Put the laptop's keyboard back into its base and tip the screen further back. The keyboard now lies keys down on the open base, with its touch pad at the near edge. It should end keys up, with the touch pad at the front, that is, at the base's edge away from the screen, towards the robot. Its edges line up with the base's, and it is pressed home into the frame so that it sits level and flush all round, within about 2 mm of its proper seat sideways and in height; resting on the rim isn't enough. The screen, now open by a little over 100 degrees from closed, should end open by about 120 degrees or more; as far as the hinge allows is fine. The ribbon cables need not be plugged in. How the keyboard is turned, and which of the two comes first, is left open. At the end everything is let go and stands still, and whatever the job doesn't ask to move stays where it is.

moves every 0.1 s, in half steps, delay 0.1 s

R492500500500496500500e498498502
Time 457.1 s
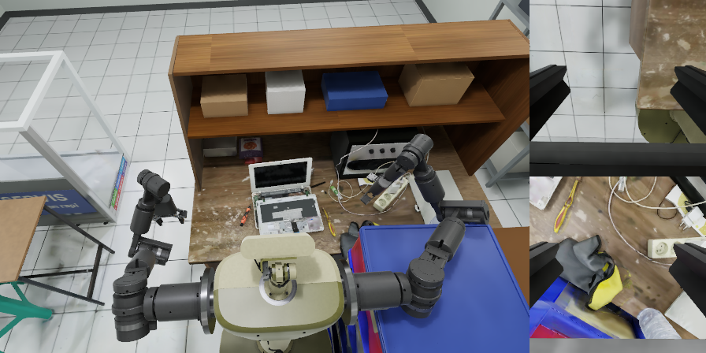C556 R607767413499597524574485565080e654730372 L398801397501600497600499509080e383765355

R472498496498488502500e494492508
R446498493494478506500e485488513
R418496489491466510500e477480519
R399496482489458511500e473474523
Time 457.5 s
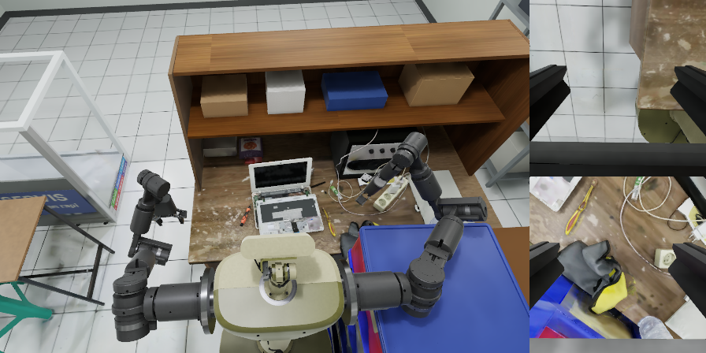C556 R598767412493598520566489574079e651728374 L398801397501600497600500509080e383765355

R385494474487454511500e466466526
R378492465487450511500e460458528
R376488457487450513500e458452528
R380486453487452513500e457444526
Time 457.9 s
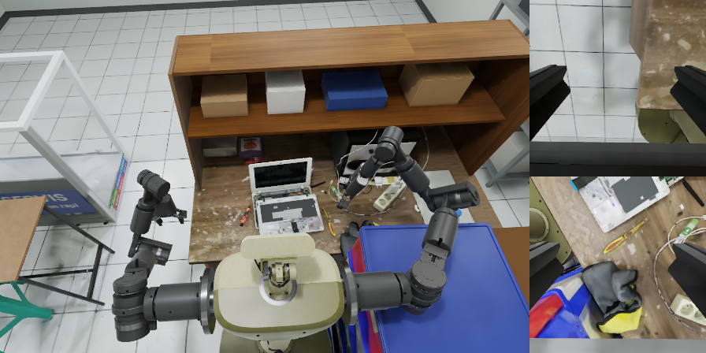C556 R573767406479598506536502593079e644721379 L398801397501600497600500509080e383765355

R384486455487456511500e453436523
R394488462489462509500e451432519
R406488469493468510500e453426513
R415488481498474508500e456426508
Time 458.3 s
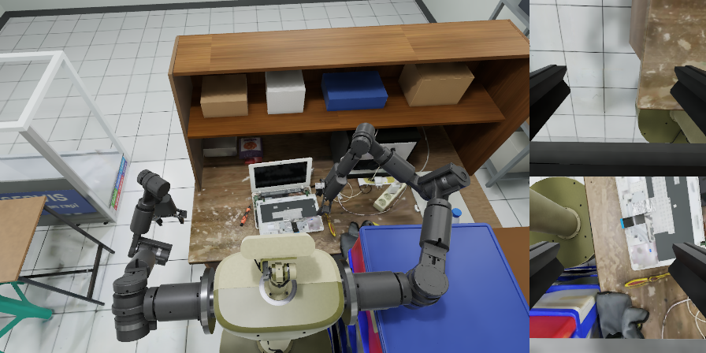C556 R549766398471595490504512599079e634708384 L398801397501600497600500509080e383765355

R430492498500480506500e454426501
R439488515504486506500e458428498
R450486529508492504500e460432492
R462488538510496503500e465436490
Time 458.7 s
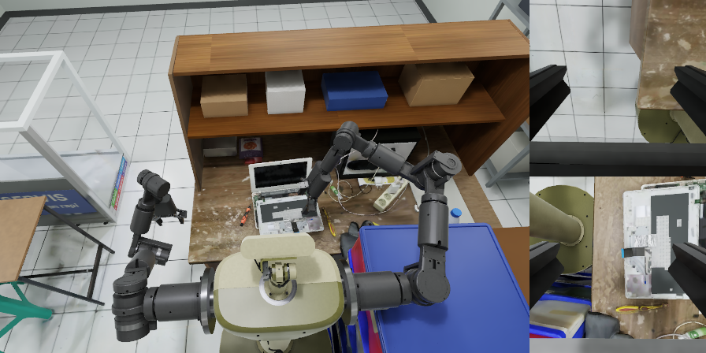C556 R534764400468594488490510599079e625693384 L398801397501600497600500509080e383765355

R470484540512498503500e471446488
R478482541510500503500e477454489
R484484531508500502500e483466489
R491488516e492480494
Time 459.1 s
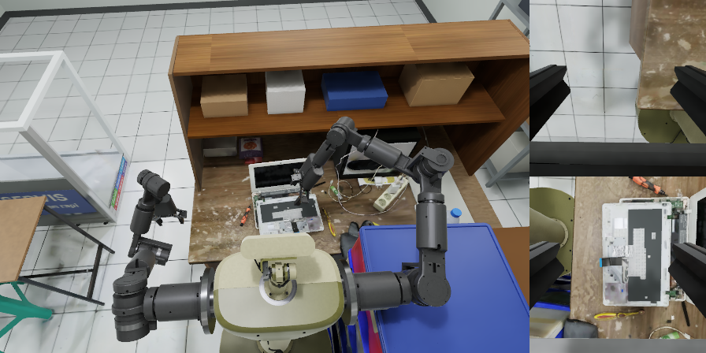C556 R527762410466594495489501599079e619683382 L398801397501600497600500509080e383765355

R498492502e496492498
R500496496
R500496496
R500496494
R500496494
hold
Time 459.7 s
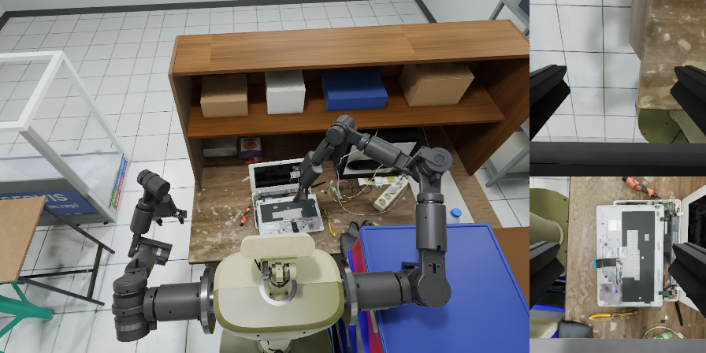C556 R527761412466594496489500599079e617681382 L398801397501600497600500509080e383765355

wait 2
L514504501500502496485
L528510502501506490485
L554518501501510482475
L578524500499514474489e501514488
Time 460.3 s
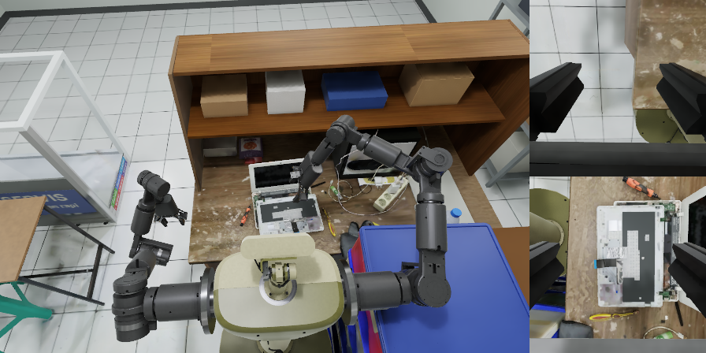C556 R527761411466594496489500599079e617681382 L402802397506600497600495506059e384766354

L598526499500516468481e503518482
L612526498500516462487
L619524493500512460483
L619520489500510458493
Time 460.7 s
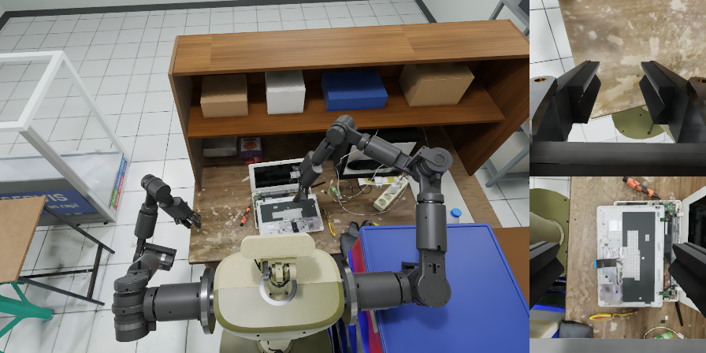C556 R527761411466594496489500599079e617681382 L424808397530595496595469494034e387771350

L619518487500506456490
L619516485500502456495
L619518487501498454500
L617520487499492452500
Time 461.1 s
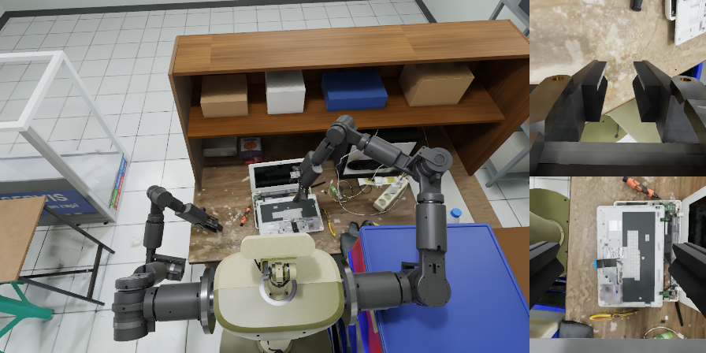C556 R527761411466594496489500599079e617681382 L450812395560580495579440490022e396781341

L609520494497486450500
L600520502495480450500
L580520504494478458500
L562516507496480464500
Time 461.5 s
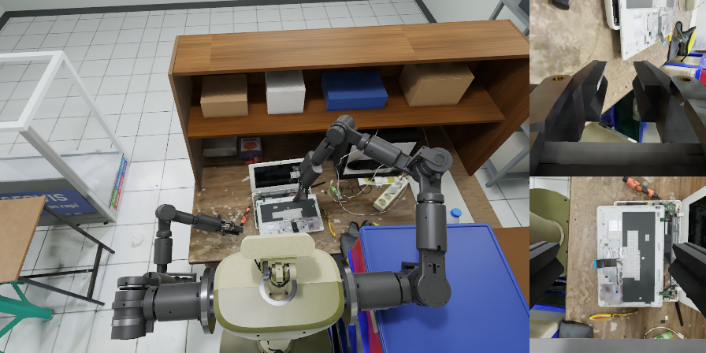C556 R527761411466594496489500599079e617681382 L473816395585553503553415498022e407789327

L540512506497486476500
L524506505497490484500
L510502503498494492500e491504485
Le482502493
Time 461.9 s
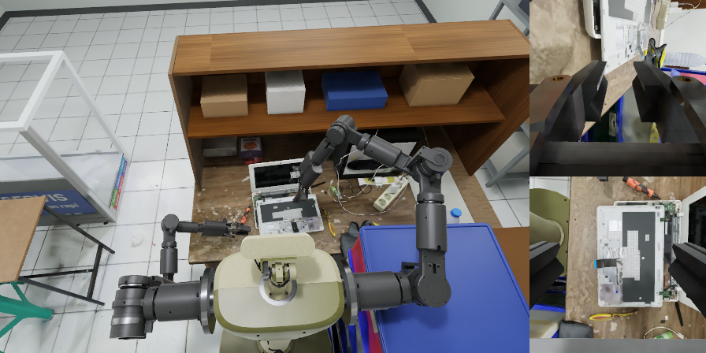C556 R527761411466594496489500599079e617681382 L481818396592538511538408504022e413792319

hold
hold
hold
L508508502500500502500
L516516503500500504500
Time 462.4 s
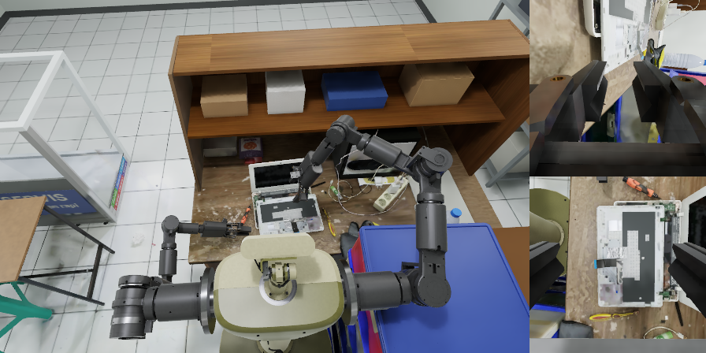C556 R527761411466594496489500599079e617681382 L481818396592538511538407505022e412792318

L526526505500500506500
L534536506498500508500e496500504
L536536506497500510500e492500504
L534534506500500508500
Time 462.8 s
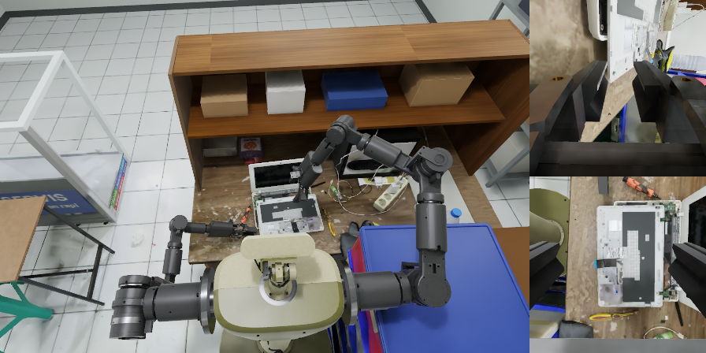C556 R527761411466594496489500599079e617681382 L487824397590542511542409506022e413792318

L532522504
L530512504500500502500
L526508503e488500507
L522504503e480500507
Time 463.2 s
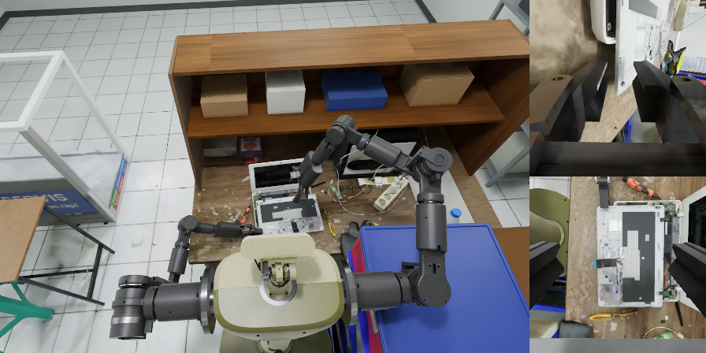C556 R527761411466594496489500599079e617681382 L494828398589545511545411506022e415792319

L520502501
L520500501
L512502501500500500478
L506502500500500500478e478500507
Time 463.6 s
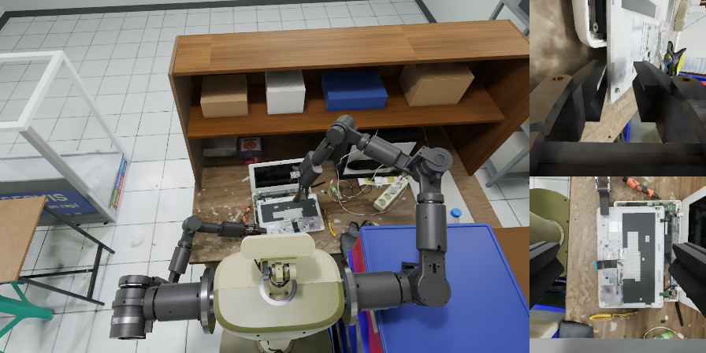C556 R527761411466594496489500599079e617681382 L498829399588546511545411506017e413792320

L502500500500500500489e476500507
L498500500500500500490
L500500500498500500490
L500500500498500500490
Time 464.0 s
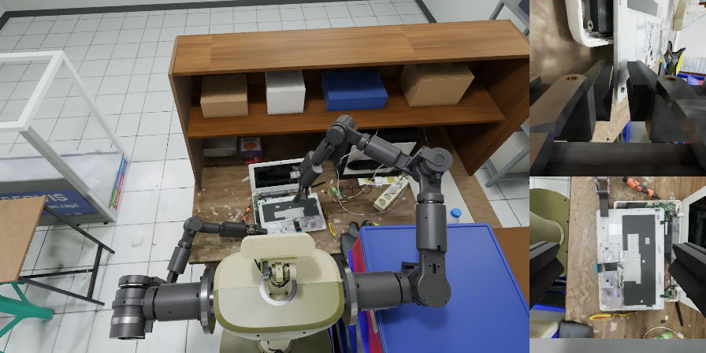C556 R527761411466594496489500599079e617681382 L499829399589545511545411505011e411792320

hold
hold
hold
R500500500502500500493 L500488500500500496490
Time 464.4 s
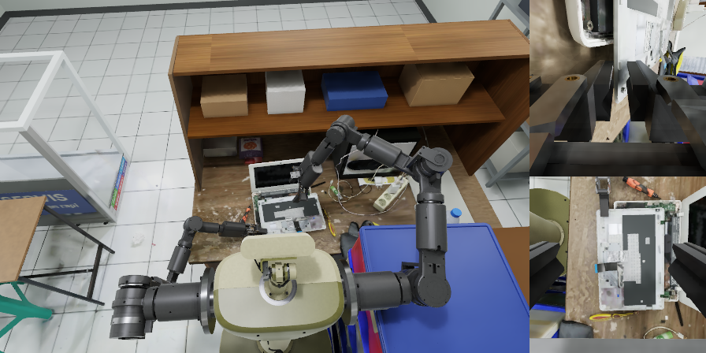C556 R527761411466594496489500599079e617681381 L499828399589545511545411505011e411792320

R500500500502500500493 L500476500503500490490
R500500502500500500489 L500456500503498482490
R498500500500500500494 L500442500503498476491
R500500500500500500493 L502436500503498474492e482502491
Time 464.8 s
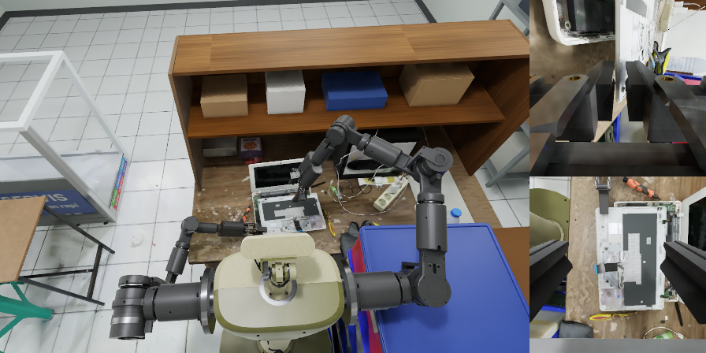C556 R526760411466594496489500599069e618681381 L499822399592536512536407505008e410792319

R500500500500500500495 L502434502501498474494e482502493
R500500500500500500491 L500428502485496477495
R500500500500500500494 L500422506471496480500
R500500500500500500491 L501424510461496484500
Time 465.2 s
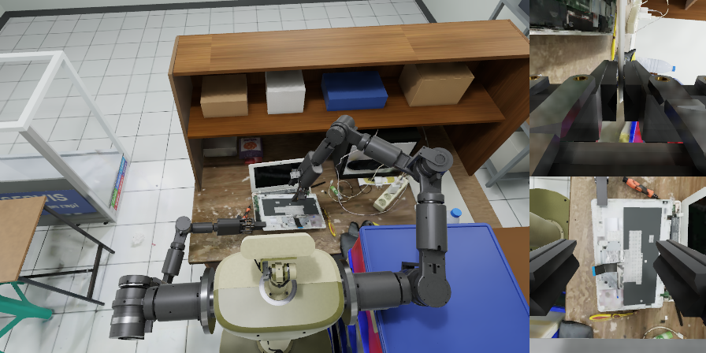C556 R526760411466594496489500599059e618681381 L498808399597521513519403515004e408792319

R500500500500500500495 L501426510451498485500
R500500500500500498493 L501432512449498485497
R500502500500500496500 L501434514449496485497
R500506500501500490494 L501444510449496485497e491492522
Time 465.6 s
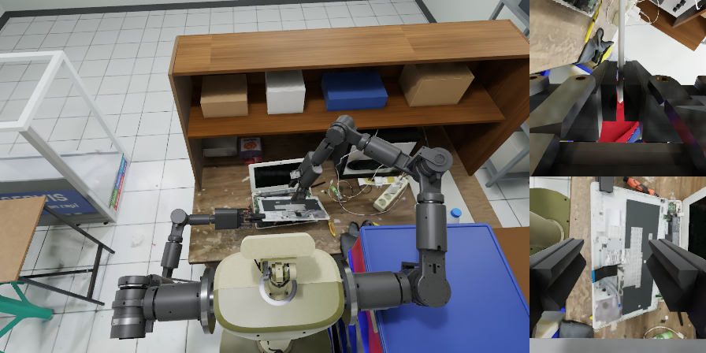C556 R526761411466594496488500599050e616680381 L499793402599514509507416554004e408791324

R502508502503500484500 L501450512451498485497e487492521
R500508502503500480495 L501458512451498485497
R500508502503500478500 L501464512449496485497
R500510500503500480495 L501476512449496485497
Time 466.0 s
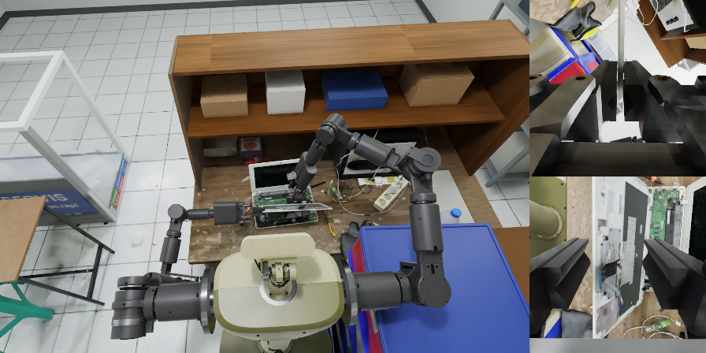C556 R527762411477597498489500599043e608678381 L499784404599506508497445584004e408789328

R500510500503498480500 L501482512449496485497
R502510502503498478495 L501486512449496485497
R500510502503500478500 L501490512451498485497e492500500
R500520500501500484500 L500494508463498488497e488500499
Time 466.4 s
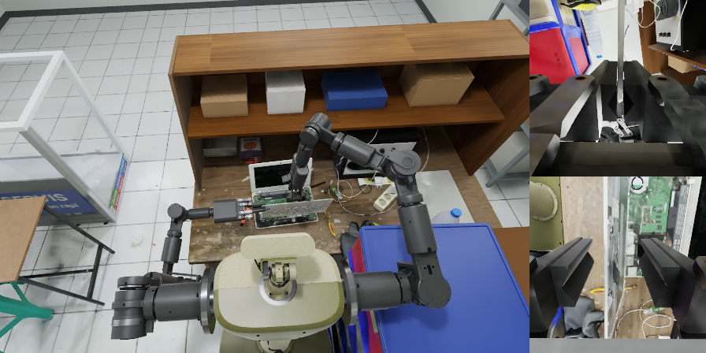C556 R527764412492600500488499599038e596678380 L499780407599499510490485598004e409789328

R500528498501500488500 L500496504476498493497
R500538500502500494492 L500498504490500497497
R500546500500500498492 L500498502
R500542500500500498480 L500496500
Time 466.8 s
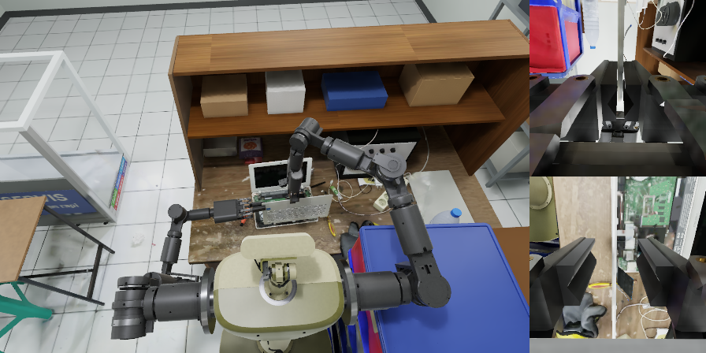C556 R527771412499600501488499599031e589680380 L499780408599497512488502599004e408789328

R500534500500500498487
R500520500500500500478
R500510500500500500488e504516506 Le484500499
R500504500500500498495e500514504 Le484500499
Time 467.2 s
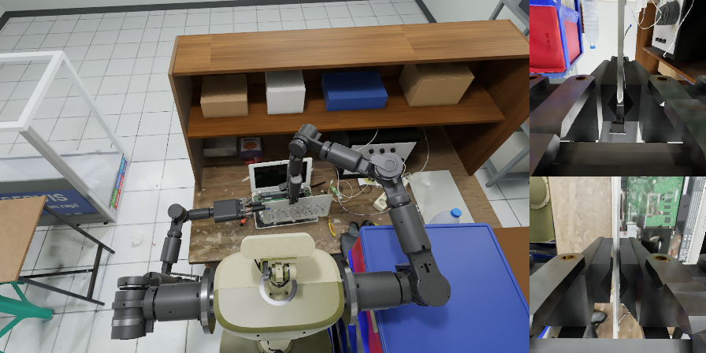C556 R527777412499600500488500599005e590683382 L499780408599497512488500599004e407789328

hold
hold
hold
hold
hold
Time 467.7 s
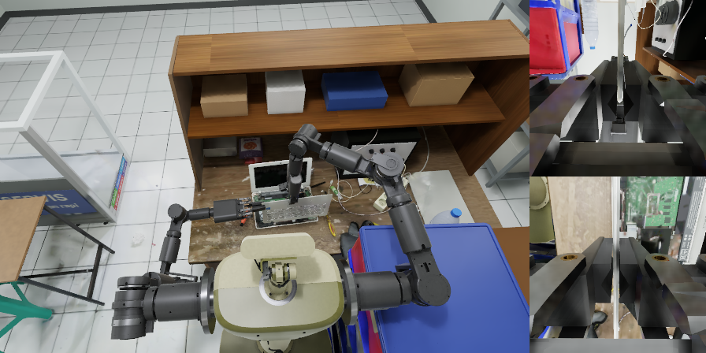C556 R527777412499600500488500599005e590685382 L499780408599497512488500599004e406789329

hold
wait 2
R498500500 L500500500500500500518
L500500500500500500518
L492500500502500500520
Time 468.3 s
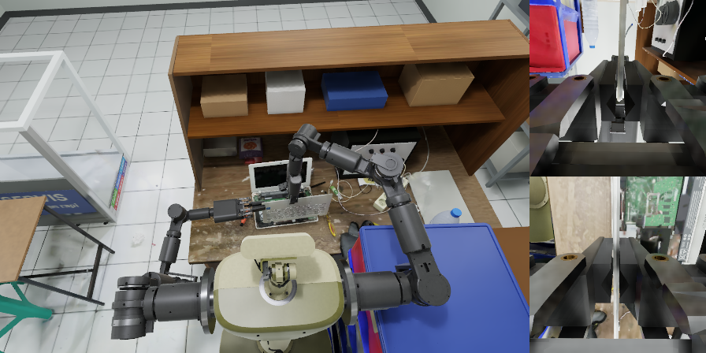C556 R527777412500600501488499599005e590685382 L499780408599496512488502599011e405789329

L486504499502500502509
L466504496502500502505
L446506495
R500500500500516502496 L432512494
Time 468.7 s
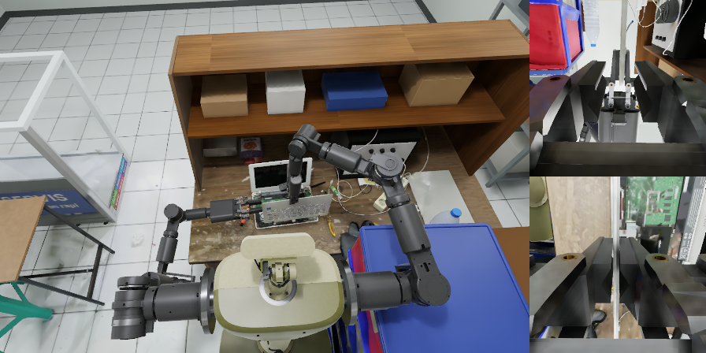C556 R527778412500600501488499599005e590685382 L494779408599496512488501599024e403789328

R500500500500530502496 L430516492500498504500
R500500498500550500496 L432518492500498506500
R500500500500572500496 L434520492502500506500
R500500500502586502496e506504502 L450516493
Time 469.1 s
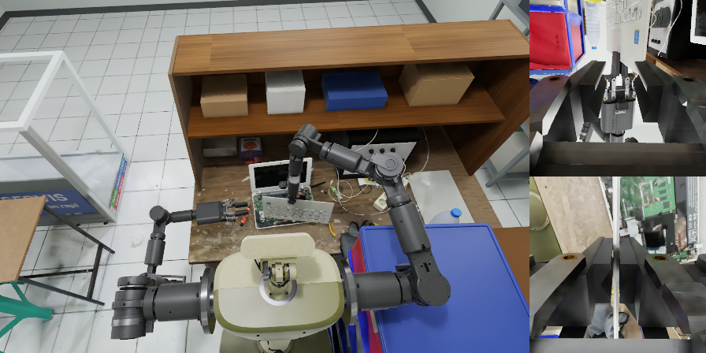C556 R528778412500600501521499598005e590684382 L479782406599498512488501599024e395788326

R500500500502594502496e508502502 L470512496
R500500500500596500496 L486508499
R498500500502598502496 L496504500
R500500500502598502496
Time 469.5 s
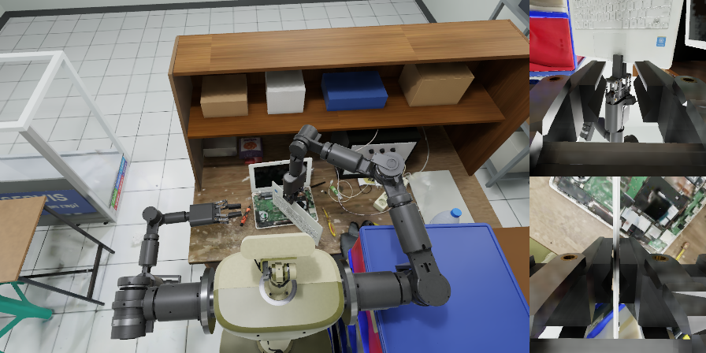C556 R528778412500600502582499557005e591684382 L474783405599499512488501599024e391787325

R502498500500598500496
R500500500500598500496
R500500498500596500496
R500500500500598500496
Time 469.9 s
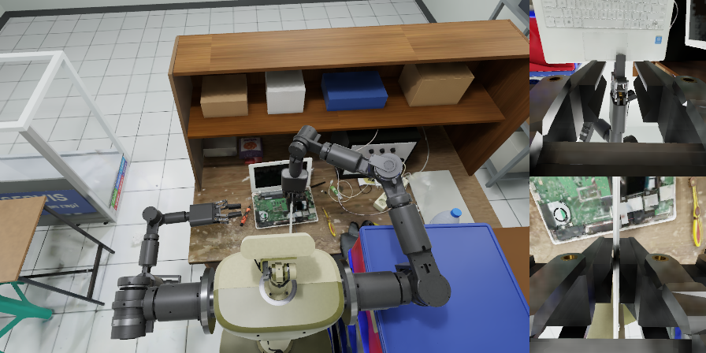C556 R528778412501600502598500482005e589682381 L474783405599499512488501599024e391787325

R500500500502598500496
R498500498502596500496e498504502
R498500500500594502496e498508504
R500500500500582502496
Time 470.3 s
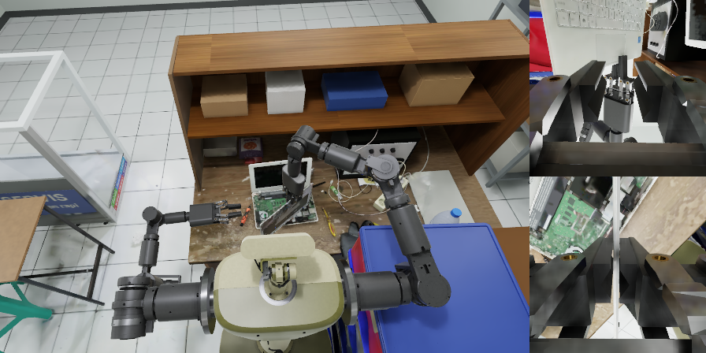C556 R527778412502600502558501419005e588681380 L474783405599499512488500599024e391787325

R500500498500570500496
R500500500500548500496
R500500500500528500496
R500500500500512500496
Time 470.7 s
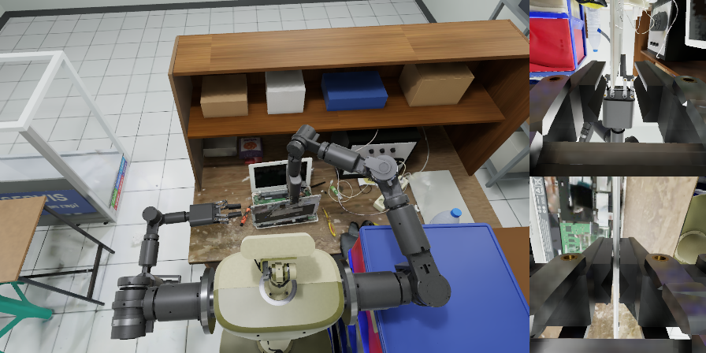C556 R528778412502600501515501401005e587681380 L474783405599499512488500599024e391787325

hold
hold
hold
L512500503
L526500503
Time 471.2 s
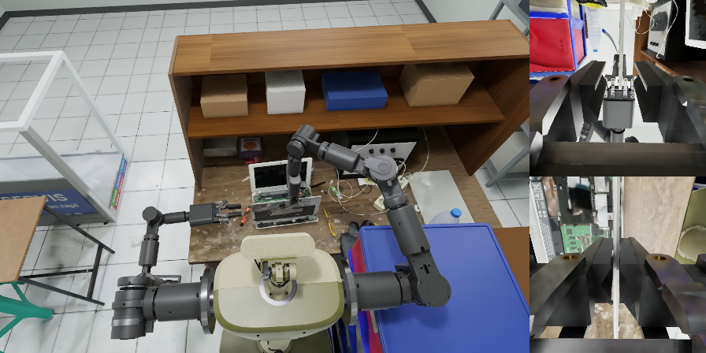C556 R528778412502600501512501401005e587681380 L474784405599499512488500599024e392787325

L542500506
L554500509500502500500
L550498509500502500495
L544498508500500500495
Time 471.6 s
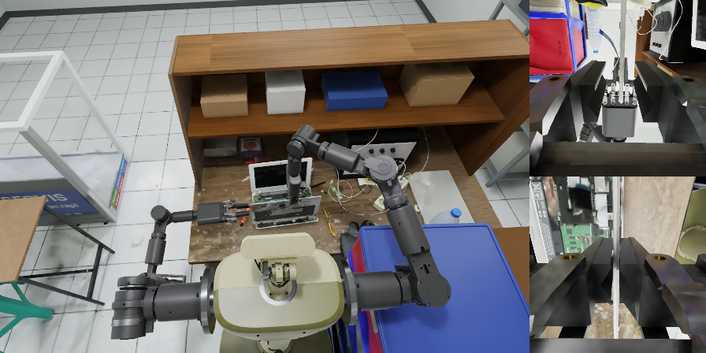C556 R528778412502600501512501401005e587681380 L483784406599500511489500599024e396788327

L528500504500500500477
L516500503500500500481
L508500502500500500492
hold
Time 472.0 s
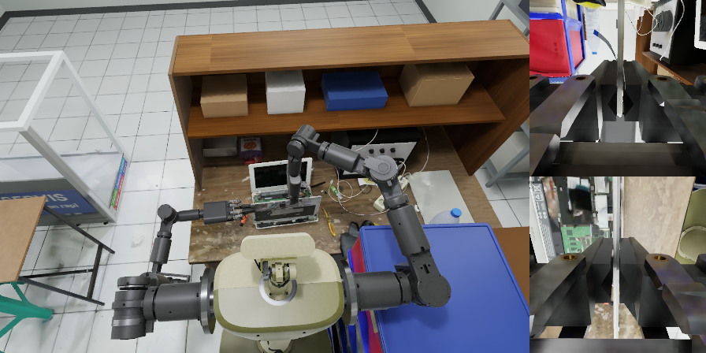C556 R528778412503600501511501401005e587681380 L488784407599500512488499599004e399788328

hold
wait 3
R500500500500500500519
R500500502502500500519
R498494502502500500534
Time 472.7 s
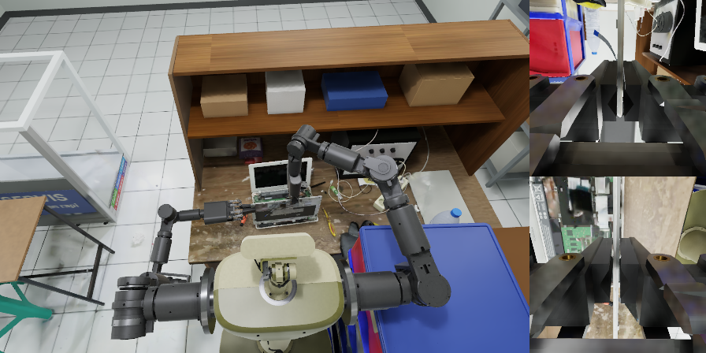C556 R528778412503600502512501401012e587681380 L488784407599500511489501599004e399788328

R500488500500502498522
R502472500500500498524 L500498500502500500497
R500456500502496500514e502490496 L500498500504500500497
R500462506504482498513e498492496 L502496502516500503497
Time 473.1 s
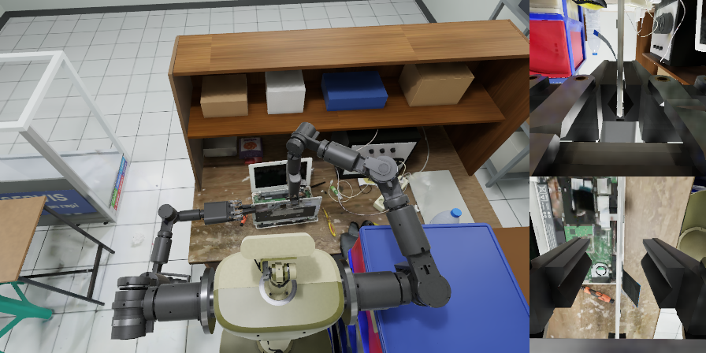C556 R527773412503600502513502401045e586679379 L488785407599501511489500599004e399788328

R497472512506470494507 L502494504528502506497
R499486518511458491508 L504498504542504508497
R497500518513448489506 L506500504553504511497
R497504520513446491509 L506510506555504511497
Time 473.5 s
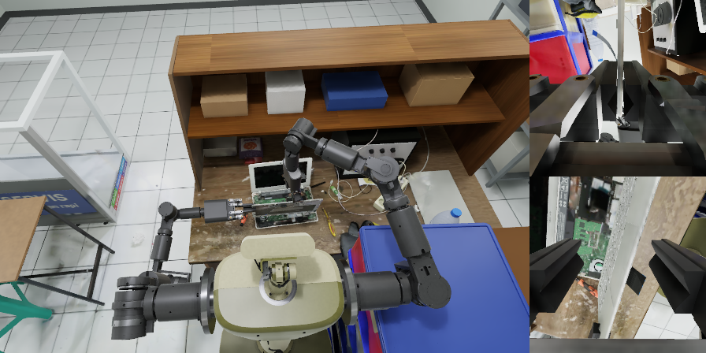C556 R527768415506599509539505408056e584677377 L489784408599503510491474596004e399787330

R497506520513444491507 L506520506555504511497
R497506520515444489509 L506528506557504511497
R495504520515444489506 L506536506557504511497
R497506520513444491509e520506509 L506544506555504511497
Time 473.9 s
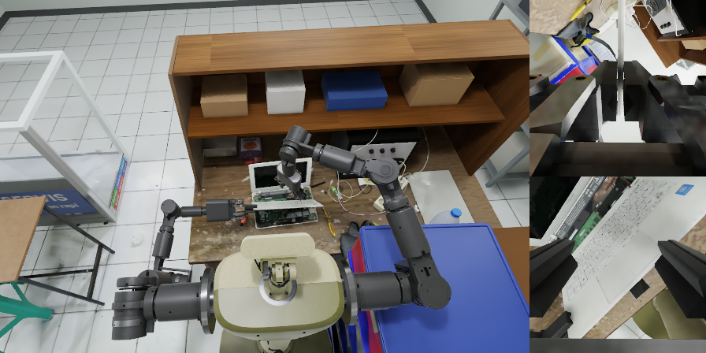C556 R525770419507597521576508436064e584676377 L490789409599507508499434575004e401786332

R497506520513444491507e525508511 L506548506557502511497
R497506522515444491509 L506554506557502511497
R495504520515444489506 L506560504555504511497
R495504520513448489507 L506556504553504511497
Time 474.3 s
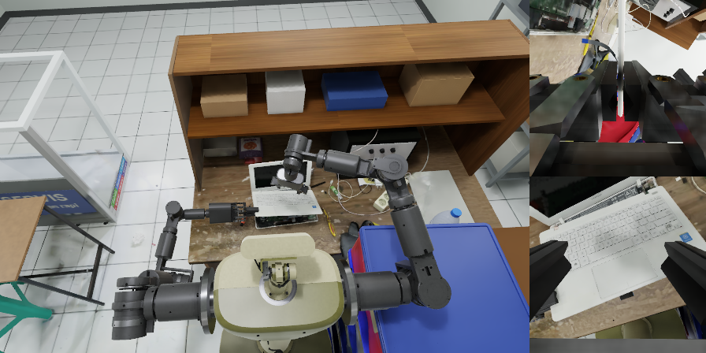C556 R524771423503594533597506476072e589676378 L491800411599512510507408539004e402787332

R497504518511450491505 L506550506553504511497
R499502514508464494500 L506540506542502508497
R499502510506478498500 L504532504528502506497
R500502504504488498500e512510507 L502520502516502503497
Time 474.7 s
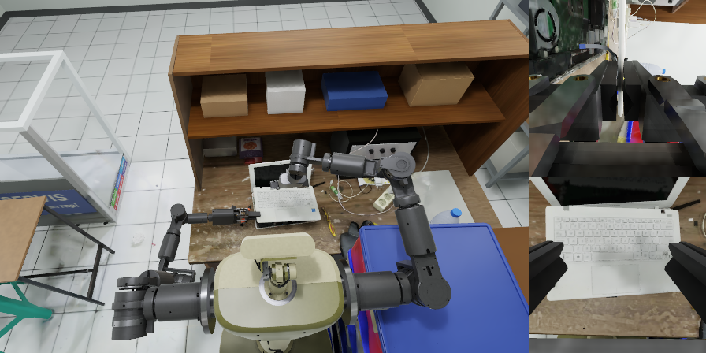C556 R524772426496592540600501509075e593675379 L493810412598515512515401505004e404787332

Re506512506 L500512502
L500506500
hold
hold
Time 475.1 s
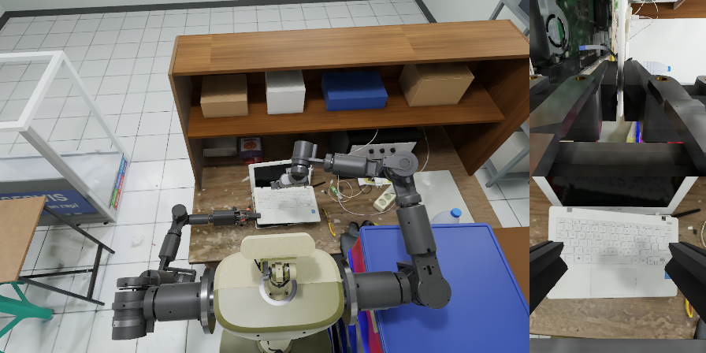C556 R524772427495591542599499513075e595676379 L493813412598516512516401501004e404787333

hold
L496500502
L492502504
L490506505502498500497
L488508507
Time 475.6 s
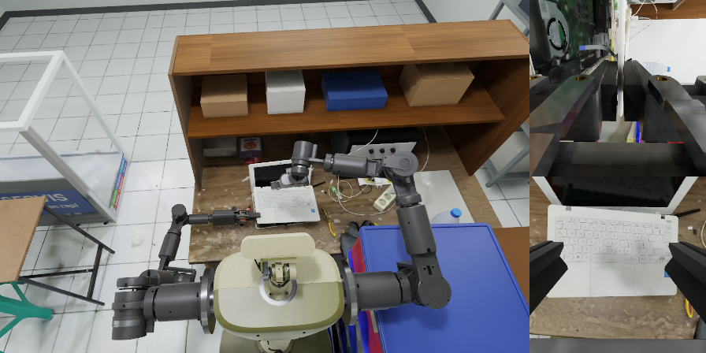C556 R524772427495591542599499513075e595676379 L492813413598515512515401500004e404786333

L492510504
L498512500
L500512500
L498512500
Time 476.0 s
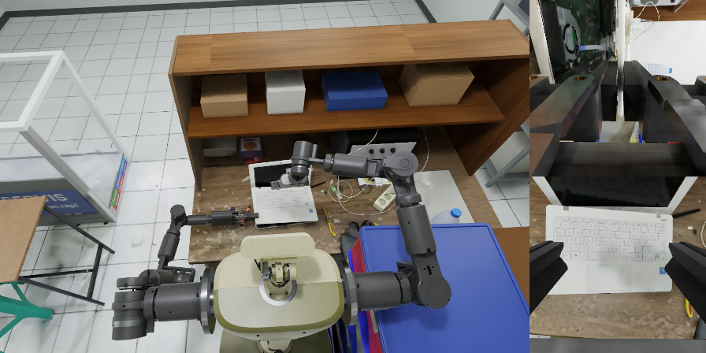C556 R524772427495591542599499513075e595676379 L490815413598516513516401500004e403786334

L498512502
L500512500
L500512500
L500514500
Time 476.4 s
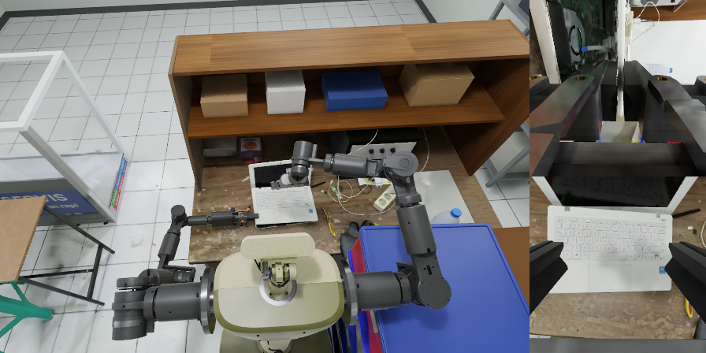C556 R524772427495591542599499513075e595676379 L490817413598515513515401499004e403786334

L500512500
L500510500
L498504500
hold
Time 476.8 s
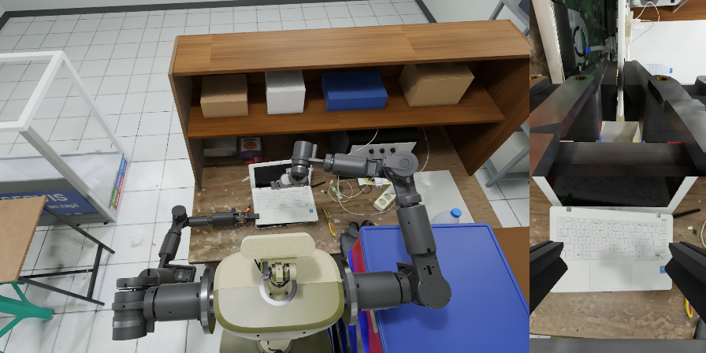C556 R524772427495591542599499513075e595676379 L491818414598514514514401499004e404785335

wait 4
L500502500500500508514
L502502502499500514507
L502508500499500522515
L502506502498500530509
